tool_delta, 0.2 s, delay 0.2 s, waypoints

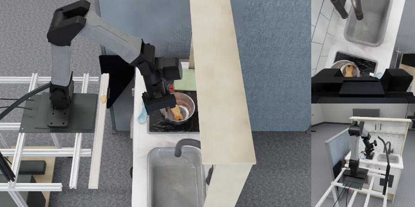R 21 1150 796, 21 91 -36, -96 12 -25, 42. Camera 1266, 1 81 58, 100 -1 0

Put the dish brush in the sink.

R496508448483506510499
